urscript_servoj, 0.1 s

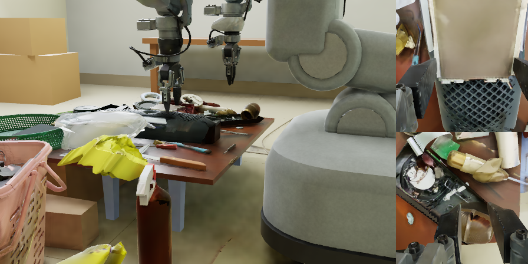R joints 29 5 -88 129 144 -39 62, 261 -315 130, 0 -1 -100, -1 -100 1, 25. L joints -13 -71 71 -100 -161 5 -75, 348 -37 87, 0 -3 -100, 0 -100 3, 63. Camera -143 1069 318, 34 -91 -24, -94 -35 0
servoj([0.5004, 0.0895, -1.5273, 2.2471, 2.5062, -0.6785, 1.0750]) # right
rq_move(192) # right
servoj([-0.2207, -1.2359, 1.2474, -1.7515, -2.8147, 0.0897, -1.3126]) # left
rq_move(97) # left

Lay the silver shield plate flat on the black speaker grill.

rq_move(189) # right
servoj([-0.2083, -1.2423, 1.2527, -1.7364, -2.8039, 0.0917, -1.2998]) # left
rq_move(124) # left
